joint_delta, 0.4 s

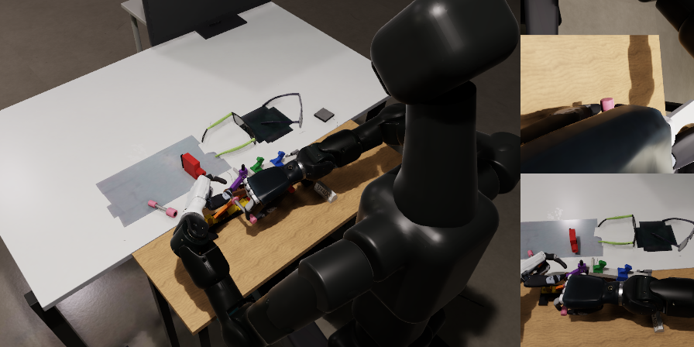R joints -62 -21 79 -1 -26 -2 -2, 343 138 82, -22 56 -80, 11 83 55, 15, tips -31 90 169, -32 131 175, -33 99 117, -52 101 114, -69 103 109. L joints -21 18 10 -11 19 16 -55, 443 141 116, 7 -90 -43, 99 0 17, 17, tips -7 91 172, -7 132 183, 6 98 122, 25 101 123, 44 103 122. Camera -267 552 1054, 55 -39 -74, -58 -81 0

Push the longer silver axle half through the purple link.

R494504497529509470491485t500500500i500500500m500500500 L500500500500500500500506t500500500i500500500
